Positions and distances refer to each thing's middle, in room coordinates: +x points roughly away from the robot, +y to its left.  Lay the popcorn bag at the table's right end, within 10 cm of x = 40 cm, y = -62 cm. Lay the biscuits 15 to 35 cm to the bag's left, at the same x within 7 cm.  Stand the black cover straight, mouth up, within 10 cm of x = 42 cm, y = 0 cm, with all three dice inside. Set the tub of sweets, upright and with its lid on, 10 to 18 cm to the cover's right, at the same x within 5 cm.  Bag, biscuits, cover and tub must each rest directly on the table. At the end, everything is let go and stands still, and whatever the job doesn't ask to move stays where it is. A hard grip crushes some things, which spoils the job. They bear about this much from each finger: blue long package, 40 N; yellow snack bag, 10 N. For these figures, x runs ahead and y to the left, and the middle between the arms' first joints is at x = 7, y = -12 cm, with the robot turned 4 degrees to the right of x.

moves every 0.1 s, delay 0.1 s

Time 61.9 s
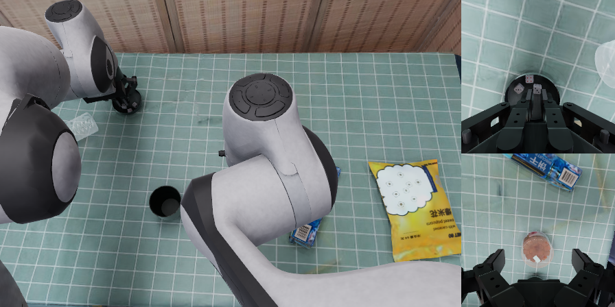C568 R507665298500600500505500400085e552547203 L421703371501600502402501478010e435572274

L522432450
L524451442
L524470439497499502490
L522486440497499502490
L515496454498499502490
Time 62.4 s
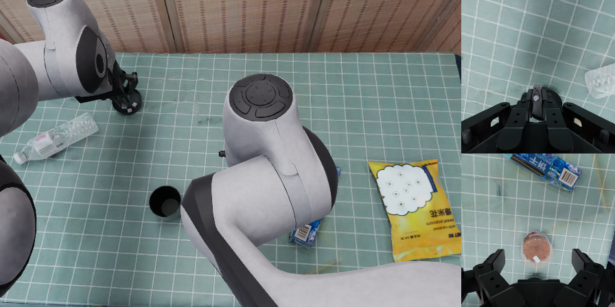C568 R507665298500600500505500400085e552547203 L429684357502600501402503479010e435558257

L513499459
L513498461500499503490
L516497458500499503490
L514495465
L516493464
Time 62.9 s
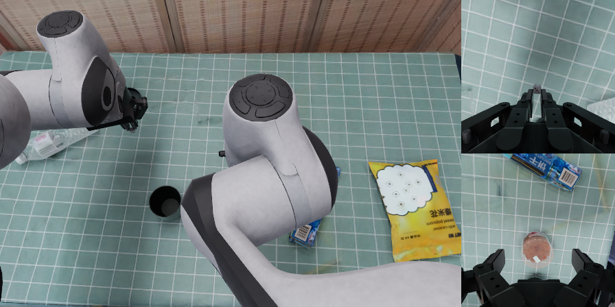C568 R507665298500600500505500400085e552547203 L436685341502600499402502479010e435553247

L517493462
L519493458
L516494465
L517493464
L517493463
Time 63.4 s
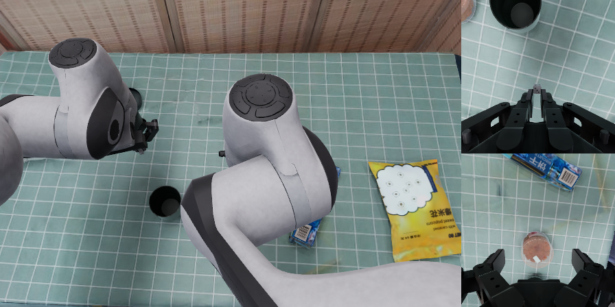C568 R507665298500600500505500400085e552547203 L443685327502600498402502479010e434550237

L519493460
L516493467
L516493466502499502490
L516493465503499502490
L517494465502499502490
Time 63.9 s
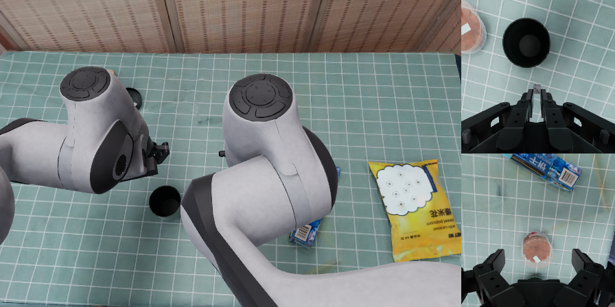C568 R507665298500600500505500400085e552547203 L450685314502600498402501479010e432547227

L516494467
L513498474
L509502482503500502490
L506504488503500502490
L504505492502499502490
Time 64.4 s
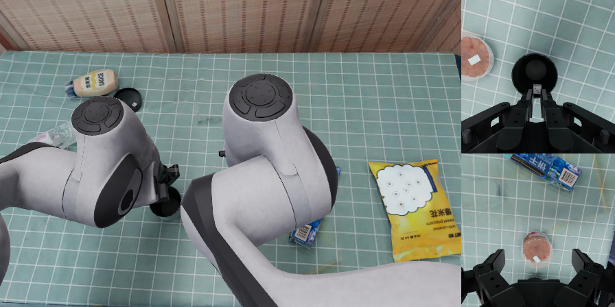C568 R507665298500600500505500400085e552547203 L456687302502600499402502479010e430547219

L504504494
L504503496
L505503497
L505503497
L505503497
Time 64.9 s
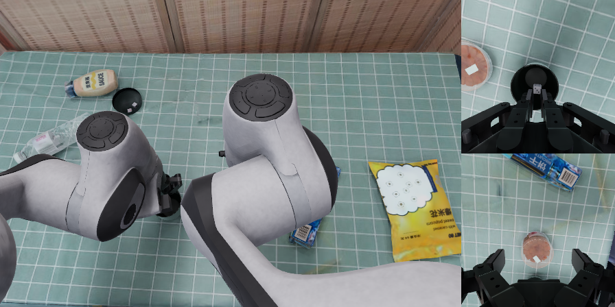C568 R507665298500600500505500400085e552547203 L456689299502600499402501478010e430547219

L505502500
L504500502
L503499503
L503499504
L502499504
L502499504
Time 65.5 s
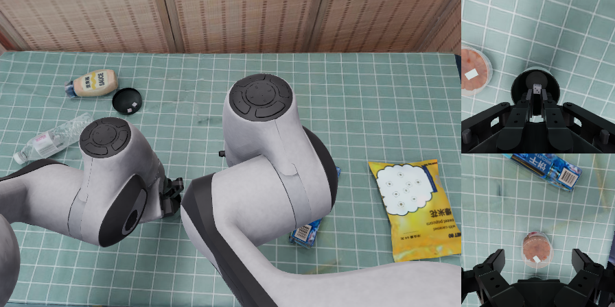C568 R507665298500600500505500400085e552547203 L457690297502600499402501478010e430547219

L502499504
L502499503
L501499503
L500499503
L500499503
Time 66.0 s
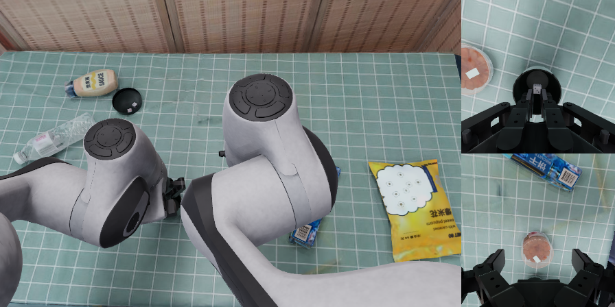C568 R507665298500600500505500400085e552547203 L458690298500600500403500478010e431547219

L500499503
L500500502
hold
hold
hold
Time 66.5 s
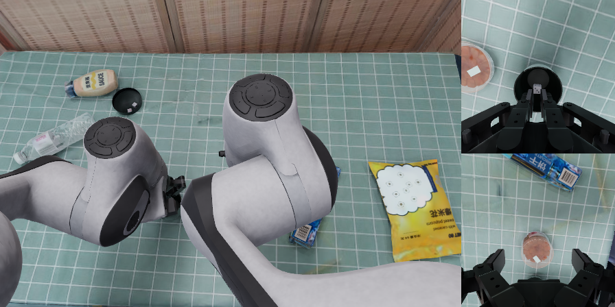C568 R507665298500600500505500400085e552547203 L458689298500600501402501478010e431547219

hold
L499509499
L499517498
L500524497
L500530497
L500533496
L501533495
L501524495
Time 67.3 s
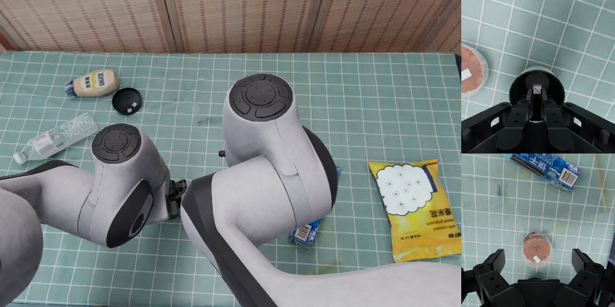C568 R507665298500600500505500400085e552547203 L457696298500600500402500478010e434547226

L501515496
L501507497
L502502499
L502500500
L502500499
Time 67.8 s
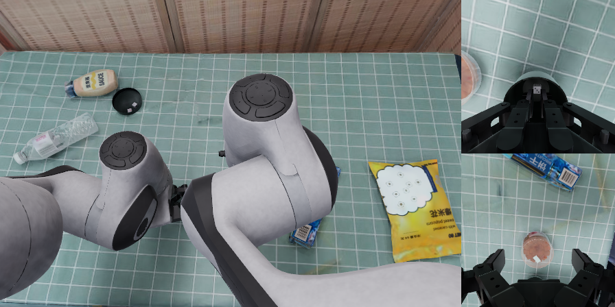C568 R507665298500600500505500400085e552547203 L457701297499600499402499478010e436548232

L501501498501500499514
L500501497500500499506
L500501497500500499506
L499501498
hold
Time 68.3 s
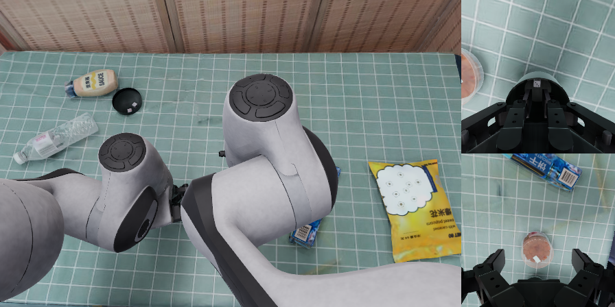C568 R507665298500600500505500400085e552547203 L458701297500600500403500477016e436548232

hold
hold
hold
hold
hold
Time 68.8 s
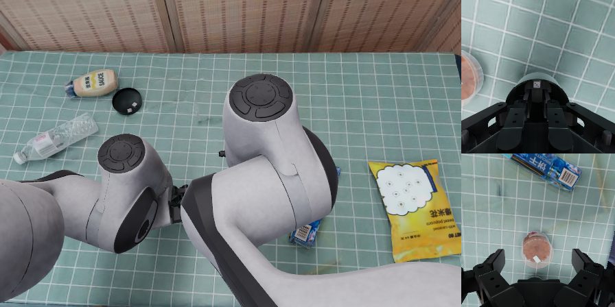C568 R507665298500600500505500400085e552547203 L458701297501600500402501478016e436548231

hold
L499485500
L499471500
L497455505
L494442510500498500500
L488450523501495501500
L481465534501493501500
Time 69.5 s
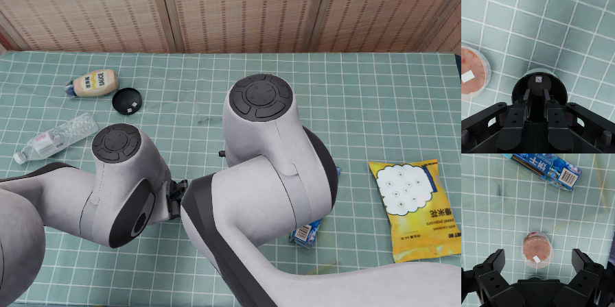C568 R507665298500600500505500400085e552547203 L458691299502600500403502477016e433547225

L475482541500491502500
L479494532498494503500
L479501534497494503500
L480506538497493503500
L478507545497492503500
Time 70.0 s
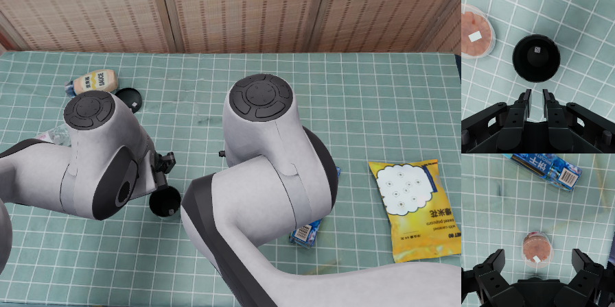C568 R507665298500600500505500400085e552547203 L452686311503600503406504467016e431547224

L482507538497494503500
L482507540496493503500
L482507541496492502500
L480506546496491501500
L484504538497493501500
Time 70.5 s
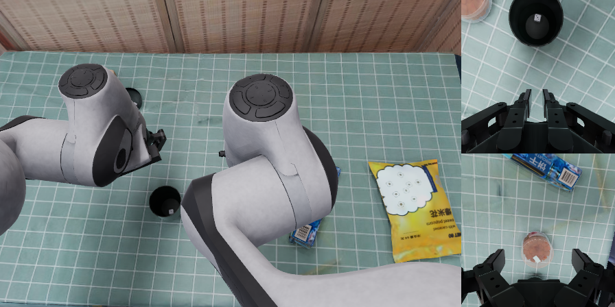C568 R507665298500600500505500400085e552547203 L446687323502600503408503460016e433549234

L483505539497493502505
L483505541497492501505
L481505545496491501505
L485504537496493501500
L484505539496492501500
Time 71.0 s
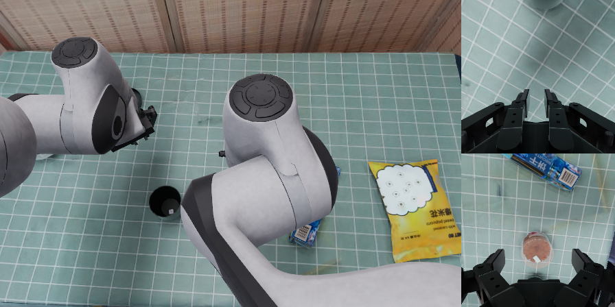C568 R507665298500600500505500400085e552547203 L440688337501600503413502452021e435552245

L484505541497492501500
L481505546497491501500
L484504537497492501500
L484505539497491501500
L484505541497490500500
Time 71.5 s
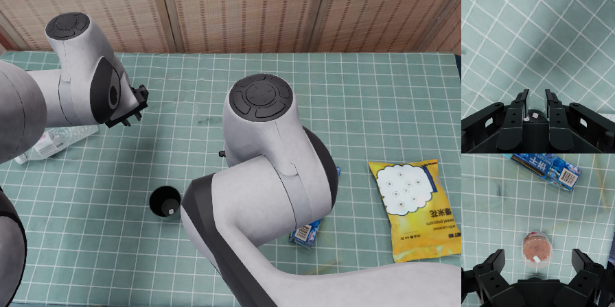C568 R507665298500600500505500400085e552547203 L434690350501600503417502445021e436557255

L482504546497489500500
L486503538497491501500
L485505540497491501500
L486508540497490501500
L485508541497489500500
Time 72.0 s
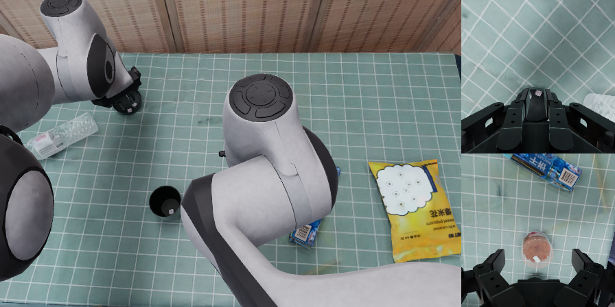C568 R507665298500600500505500400085e552547203 L428691364500600503422502437021e436564265

L486508537497490500500
L489512529497492500500
L493515520497494500500
L497516513497495500500
L499515509497495500500
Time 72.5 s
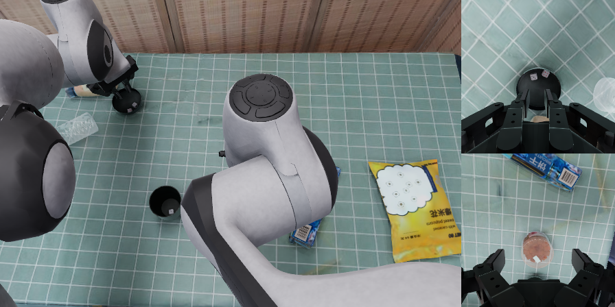C568 R507665298500600500505500400085e552547203 L424696373500600502426502433021e436570272

L499511508498496500500
L499509509498496500500
L499507510499496500500
L499507510499496500500
L499508510499496500500
